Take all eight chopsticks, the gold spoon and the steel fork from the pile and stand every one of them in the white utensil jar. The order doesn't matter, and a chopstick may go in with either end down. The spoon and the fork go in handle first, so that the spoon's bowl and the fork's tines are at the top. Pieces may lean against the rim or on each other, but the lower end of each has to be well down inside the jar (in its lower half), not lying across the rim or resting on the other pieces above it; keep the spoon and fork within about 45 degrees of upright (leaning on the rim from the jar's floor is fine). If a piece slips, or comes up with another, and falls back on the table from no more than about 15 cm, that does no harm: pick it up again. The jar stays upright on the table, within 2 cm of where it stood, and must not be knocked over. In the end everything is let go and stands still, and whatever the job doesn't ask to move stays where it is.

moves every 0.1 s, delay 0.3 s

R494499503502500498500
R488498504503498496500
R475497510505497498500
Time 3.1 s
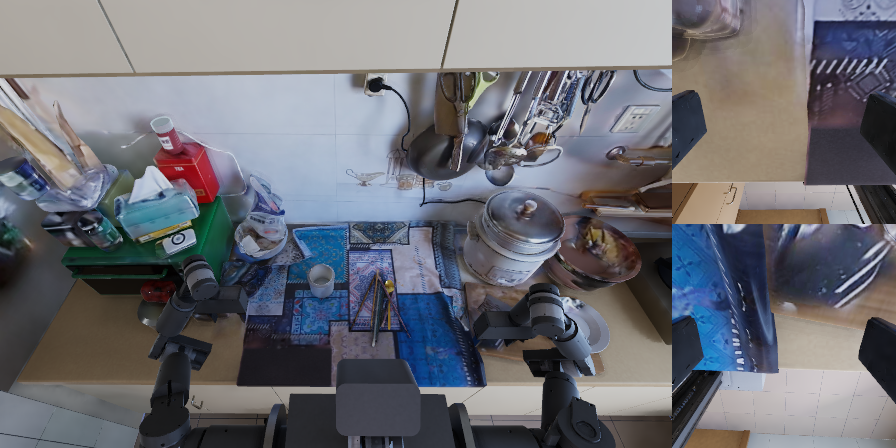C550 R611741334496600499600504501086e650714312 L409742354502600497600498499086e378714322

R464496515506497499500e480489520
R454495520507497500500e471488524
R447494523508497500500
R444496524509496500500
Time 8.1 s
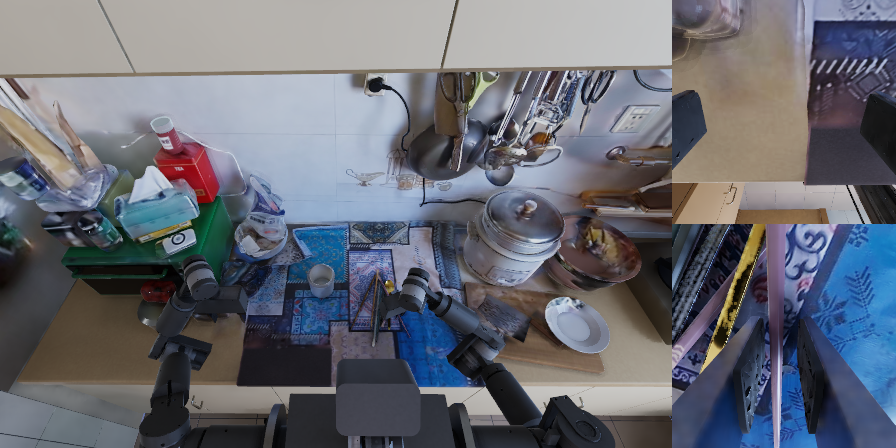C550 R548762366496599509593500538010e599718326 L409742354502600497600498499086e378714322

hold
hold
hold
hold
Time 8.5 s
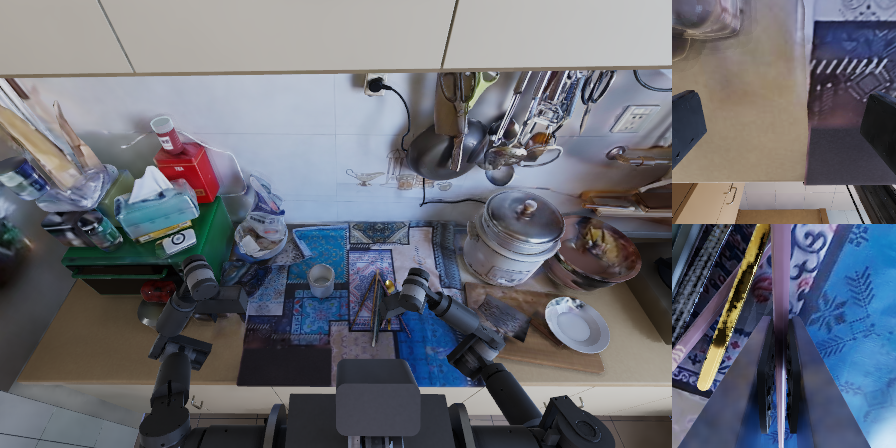C550 R548762366496599509593500538005e599718326 L409742354502600497600498499086e378714322

hold
R500493500502500500496
R500486500503500501496
R495472503508498504496
R490461505513495506496
R477454510517491508496
R466450515520489510496
R455456519520491511496
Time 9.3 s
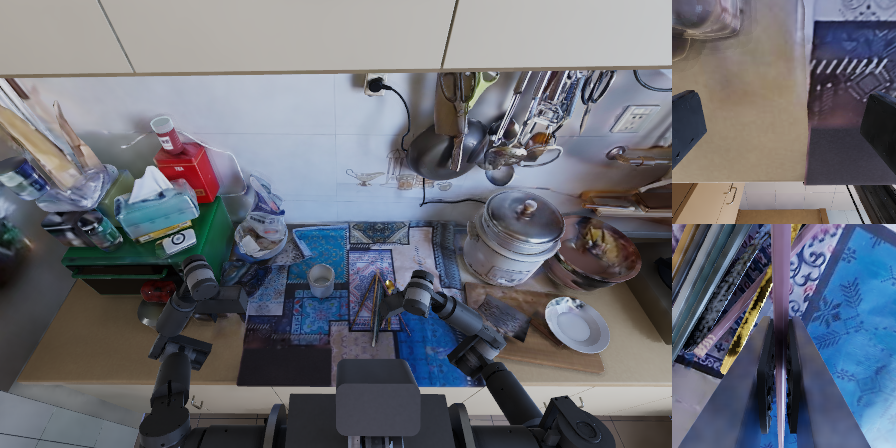C550 R545752366490598520591501542005e600717327 L409742354502600497600498499086e378714322

R447465522518492511496e482497499
R444471522517493511496e479499497
R443473522516494511496
R442474522515494511496
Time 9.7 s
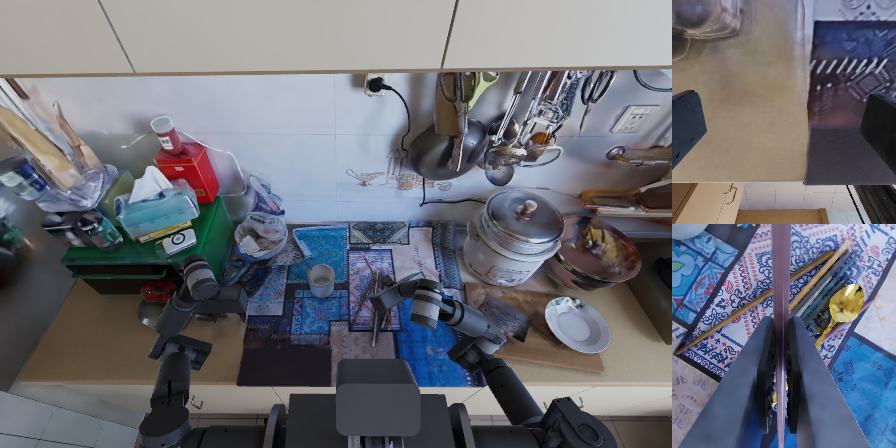C550 R530734374474587542585501552005e598713328 L409742354502600497600498499086e378714322

R442474523515494511496
R442477524515493511496
R443479524515494512496
R449487523512495511496
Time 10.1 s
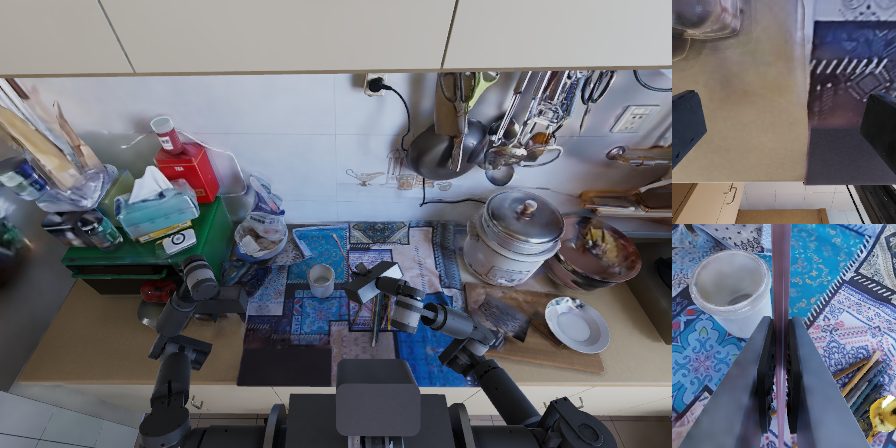C550 R505723384456569557580501560005e590713327 L409742354502600497600498499086e378714322

R457494521510496508496
R471498515507497505496
R482501509503498504496
R491500504
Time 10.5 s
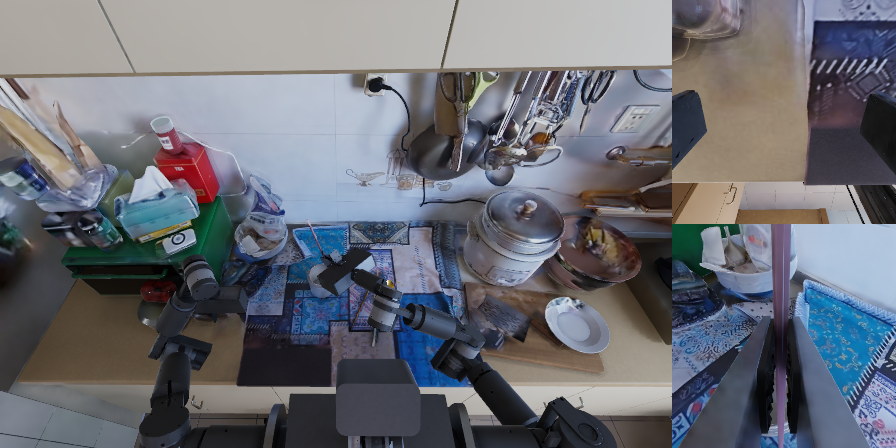C550 R480715396441546566574499567005e583713325 L409742354502600497600498499086e378714322

hold
hold
hold
R501506500
